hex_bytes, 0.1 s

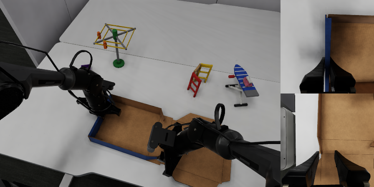R 70 636 226, -36 92 11, 30 0 96, 39. L -145 664 380, 1 100 3, 95 0 -32, 8. Camera 689, 0 81 59, 100 0 0

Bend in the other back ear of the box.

8128398117FC80680CA7C800800800800800800FFF
